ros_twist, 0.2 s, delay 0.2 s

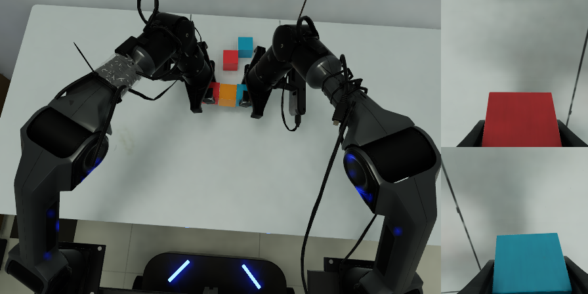R 402 -54 91, -2 32 -95, -100 2 2, 39. L 404 31 94, -4 -31 -95, 100 -1 -4, 39. Camera 80 -13 776, 27 2 -96, 6 -100 0

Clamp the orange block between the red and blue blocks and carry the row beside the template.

right_twist: {linear: {x: -0.002, y: 0.001, z: -0.110}, angular: {x: -0.02, y: 0.01, z: -0.01}}
right_gripper: {position: 0.000}
left_twist: {linear: {x: -0.002, y: 0.001, z: -0.111}, angular: {x: 0.00, y: -0.02, z: 0.00}}
left_gripper: {position: 0.000}
